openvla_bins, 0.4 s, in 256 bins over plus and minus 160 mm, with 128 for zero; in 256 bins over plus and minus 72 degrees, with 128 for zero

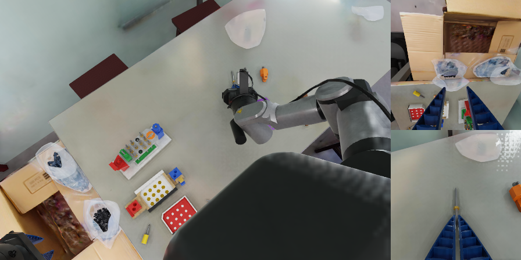R 156 -169 1003, -7 -56 82, 100 -9 3, 4. L -373 289 634, -6 22 97, -71 -70 12, 35. Camera 886, 0 -36 -93

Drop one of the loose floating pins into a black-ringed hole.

128 123 115 128 128 128 0 128 128 128 128 128 128 87
